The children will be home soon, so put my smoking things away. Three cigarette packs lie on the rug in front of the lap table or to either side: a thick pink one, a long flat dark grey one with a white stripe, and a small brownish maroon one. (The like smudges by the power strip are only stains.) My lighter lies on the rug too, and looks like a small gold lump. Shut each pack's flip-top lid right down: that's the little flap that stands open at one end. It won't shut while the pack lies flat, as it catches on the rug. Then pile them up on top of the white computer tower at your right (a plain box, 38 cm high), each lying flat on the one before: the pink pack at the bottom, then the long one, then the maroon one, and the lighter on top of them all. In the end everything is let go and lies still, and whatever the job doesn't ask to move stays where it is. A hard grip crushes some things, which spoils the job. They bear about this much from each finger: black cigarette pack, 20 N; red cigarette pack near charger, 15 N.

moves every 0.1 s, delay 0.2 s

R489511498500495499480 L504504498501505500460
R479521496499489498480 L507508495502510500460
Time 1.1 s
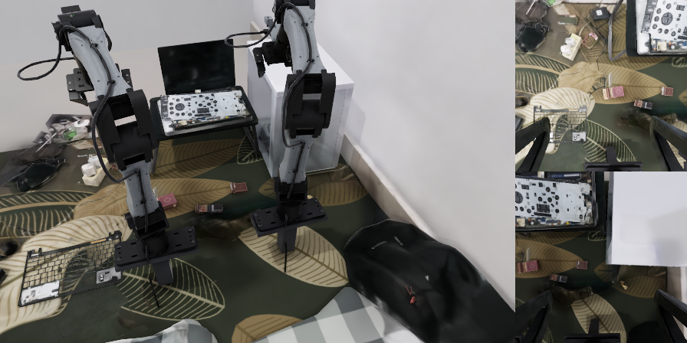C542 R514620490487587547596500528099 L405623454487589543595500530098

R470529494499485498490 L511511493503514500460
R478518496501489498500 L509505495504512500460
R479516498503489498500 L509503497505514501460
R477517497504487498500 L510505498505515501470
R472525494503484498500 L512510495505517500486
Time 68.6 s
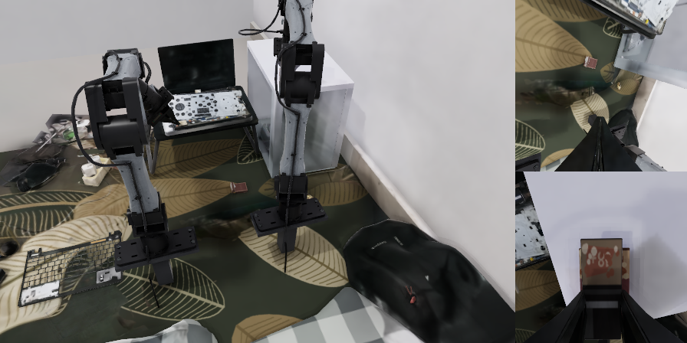C542 R525631517501594535600500498034 L445649467549582531569443544000

R500504496
R500503496
R500502496
R500502496
R500501497
R500502497
R500502497
R500501497
R500502497
R500502497
R500504497
R500506497
R500506497
R500503498
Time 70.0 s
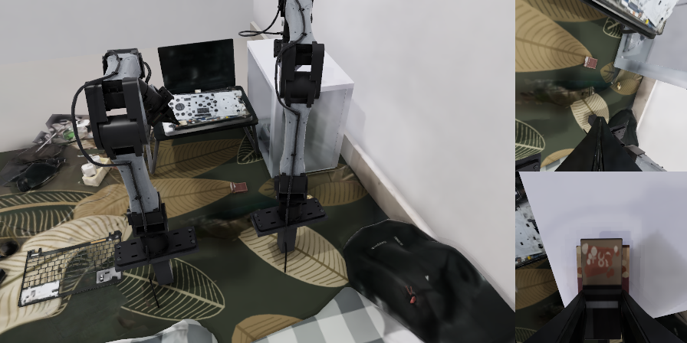C542 R526632516501594533600500497034 L445649467549582531569443545000

R500500498501500499525
R500499498501500499525
R500499497500500500514
R500499496
R500498496
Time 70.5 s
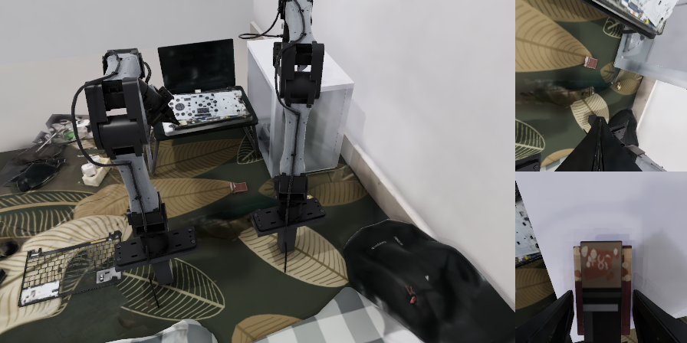C542 R526634516501595533600500497058 L445649467549582531569443545000

R500498497
R500498497
R500498497
R500496496
R500494496501500500500
R499487497502500500500
R499479497504500500500
R496471494506498499500
R492469491505496499500
R484473481503491499511
R477476474503487498511
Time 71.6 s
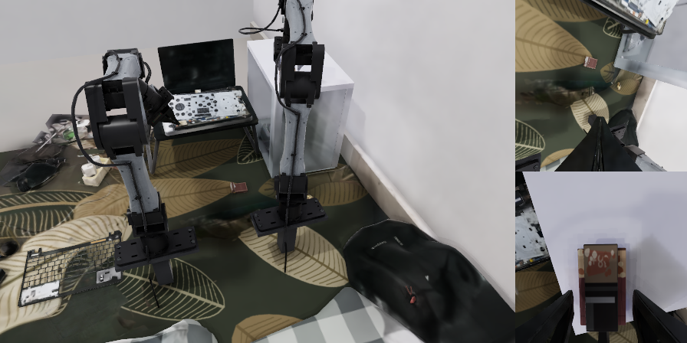C542 R526629517501593537600500497058 L445649467549582531569443545000

R467487466500481497507
R463494462499478497500
R471499468498481497500
R473507471497480497500
R471513472496478497500
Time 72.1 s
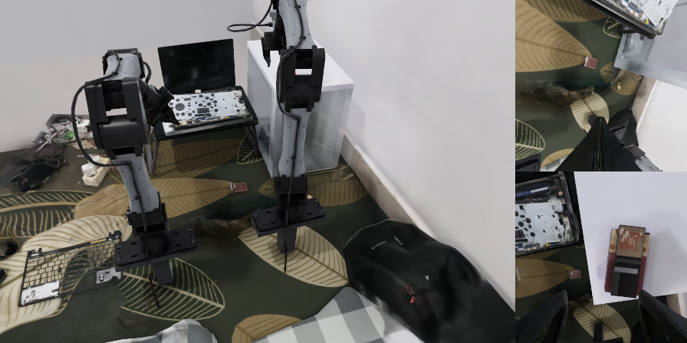C542 R517622508497592539599497513069 L445649467549582531569443545000

R474512477497481498500
R473514481499479499500
R472517484500478499500
R475516486500480499500
R474519489500480500500
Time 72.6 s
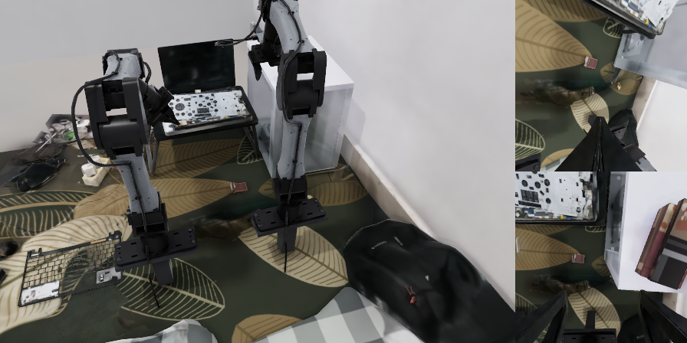C542 R508628499493594532594495534069 L445649467549582531569443545000

R475523491501479500500
R476524491500480500500
R476526492501479501500
R477528495502479501500
R478530494501480501500
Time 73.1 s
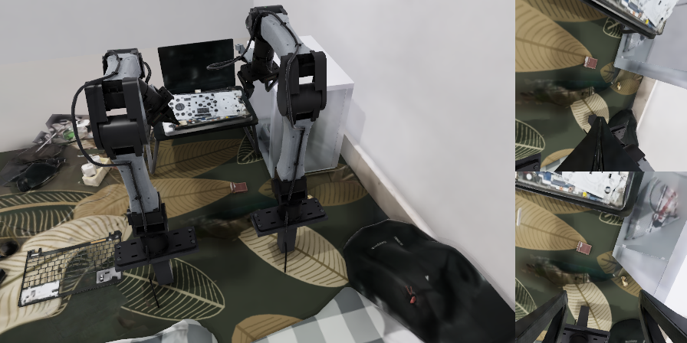C542 R501640494490596525584495554069 L445649467549582531569443545000

R477531495502479501500
R478533496503479502500
R479535496503478502500
R481536496503478502500
R481535498504477502500
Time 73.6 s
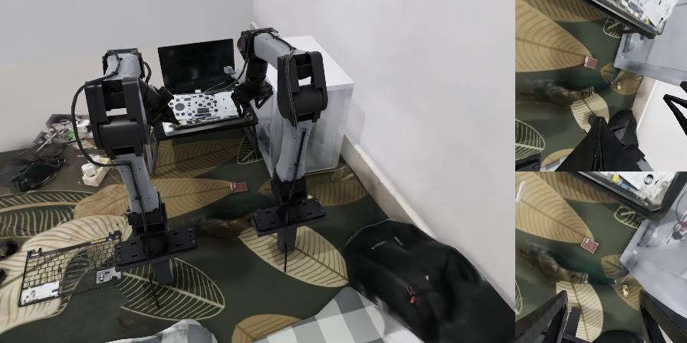C542 R495655490487597519570496571069 L445649467549582531569443545000

R482537498503477502500
R483539498503477502500
R485542498502477502500
R486543498502477502500
R487543499501477502500
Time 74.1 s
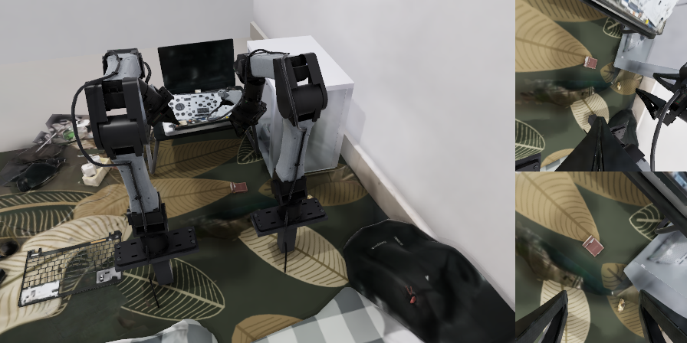C542 R492671488484597516552495585069 L445649467549582531569443545000

R488543500502476502500
R488541500501477502500
R491543499501477502500
R492543500500476502500
R494542500500477503500
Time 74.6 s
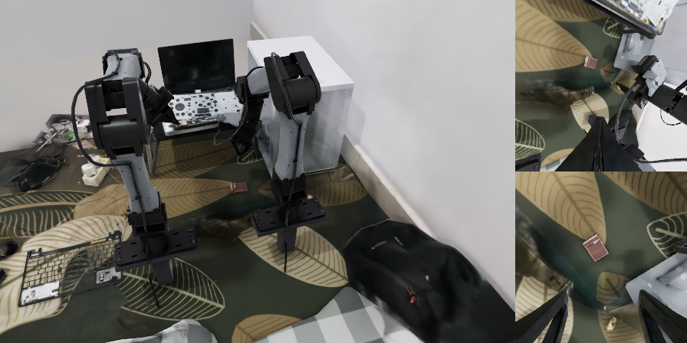C542 R490689487482598511531495595069 L445649467549582531569443545000

R495542500499477503500
R498543500499478504500
R498541499499479503500
R497529497499483503500
R497524495499485504500
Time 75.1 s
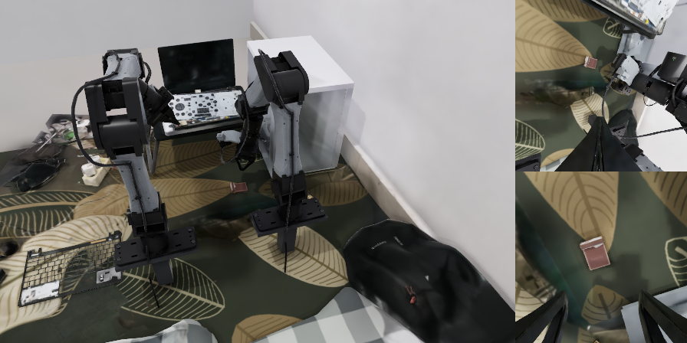C542 R490706489480598505508496600069 L445649467549582531569443545000

R497521495498486504500
R499523493497488503500
R499522491496489503500
R498517492497490503500
R498513492497491503500
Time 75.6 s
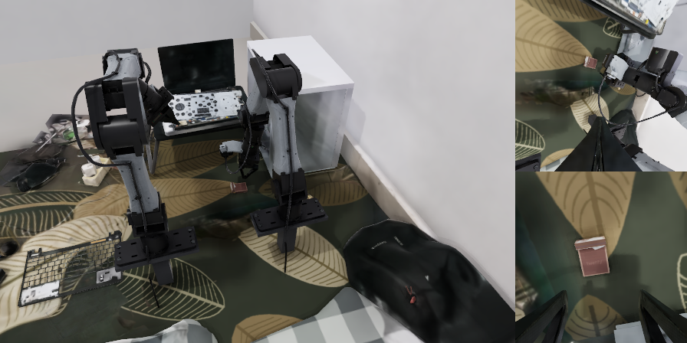C542 R491716490479598502494496600069 L445649467549582531569443545000

R498512492496492503500
R498512491496493503500
R498512492496493503500
R497510493497494503500
R496507494497495503500
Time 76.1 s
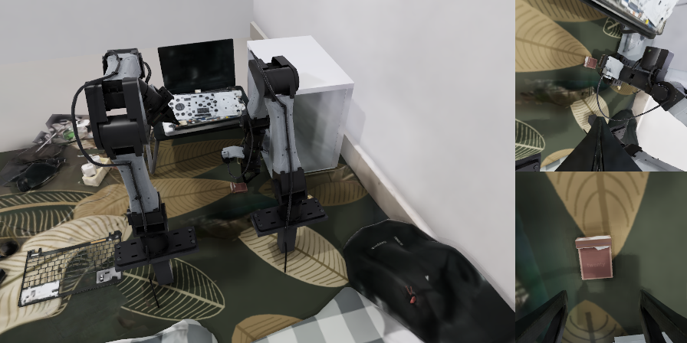C542 R492720489478598500487497599069 L445649467549582531569443545000

R496504494497496503500
R496502494497497503500
R496502494497497502500
R497502493496497502500
R497502493496497502500
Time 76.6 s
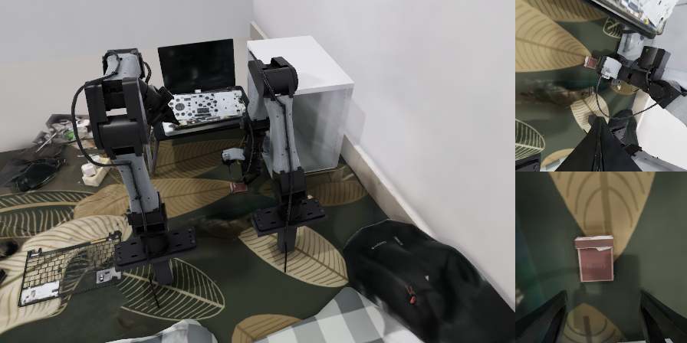C542 R492722489478597500484497599069 L445649467549582531569443545000

R497502493496497502500
R497502491496498502500
R497502491496498502500
R498502491496498502500
R497503491496498502500
R497503491496498502500
R497502491496498502500
R497502490496498502500
R498502490496498502500
R498503490495498502500
R497503490496498502500
R497502490496498502500
R497502490495498502500
R498503490495498502500
R498502490495498502500
R498502490495498502500
R497502490495498502500
R497502490495498502500
R497502490495498502500
R497512489495497502500
R497519488495497502500
R497524488496497502500
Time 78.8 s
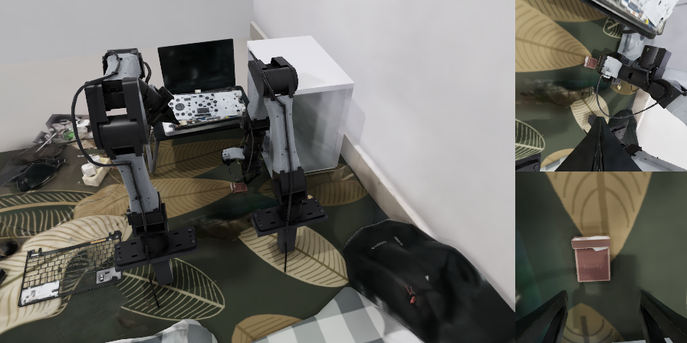C542 R491722490477597500484496599069 L445649467549582531569443545000

R497517491498498502500
R496513493
R496512493
R497513491498498501500
R498514489497498501500
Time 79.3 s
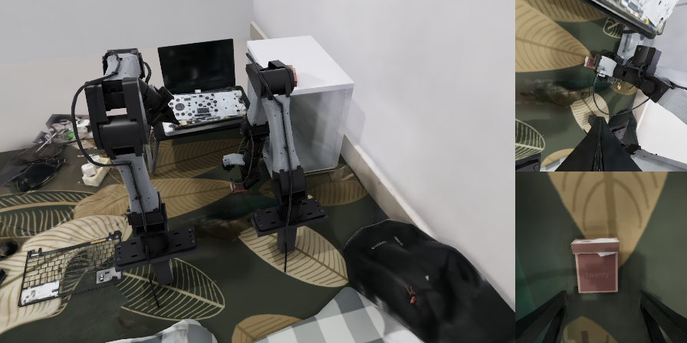C542 R491728489477597498483498599069 L445649467549582531569443545000

R498510490497498501500
R498510490498498501500
R498510490498498501500
R499509490497498501500
R499508489497499501500
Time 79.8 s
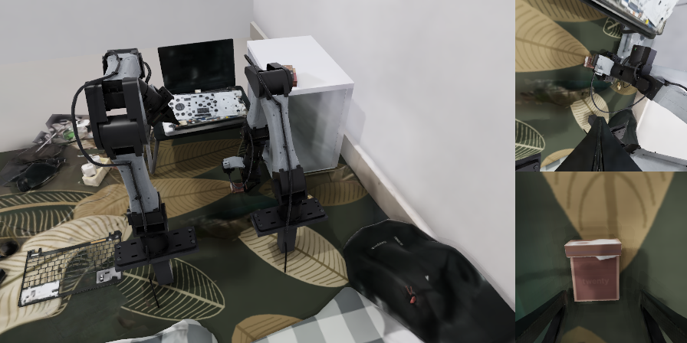C542 R491732489477597499483497599069 L445649467549582531569443545000

R499507489497498501500
R498505490497498501500
R499505489497498501500
R499504489497498501500
R499504489497498501500
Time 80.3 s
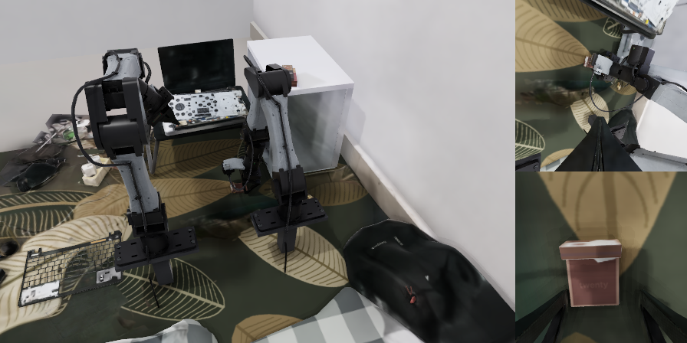C542 R491733489476597499483497599069 L445649467549582531569443545000

R499504488496498501500
R499504488496498501500
R499504488496498501500
R498503488496498501500
R498503488496498501500
R498503488496498501500
R499503488496498501500
R499503488496498501500
R500503489496498500500
R500503489497499500500
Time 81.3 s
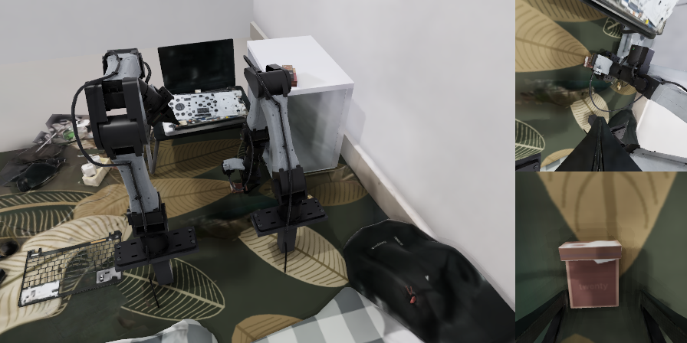C542 R491734489476597499483497598069 L445649467549582531569443545000

R500503489497499500500
R500503489497499500500
R500503491497499500500
R500502491497499500500
R500502491497499500500
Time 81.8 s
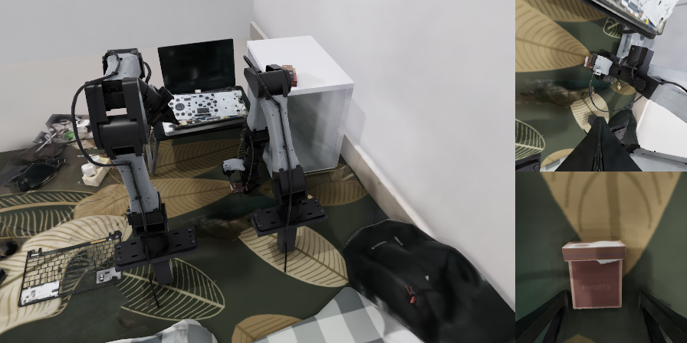C542 R491734489476597499483497598069 L445649467549582531569443545000

R500502491497499500500
R500502491497499500500
R500502491497499500500
R500502492497499500500
R500502492
R500502494
R500501495
R499501495
R499501496
R499501496499499500470
R500501496499499500470
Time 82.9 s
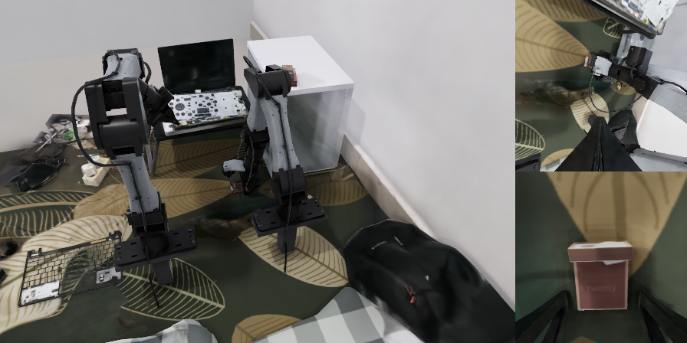C542 R491734488476597497483499598069 L445649467549582531569443545000

R500500497499499500484
R500500497
R500500497
R499500497
R500500497499499500507
R500500497
R500500497
R500500497
R499500497
R500500497
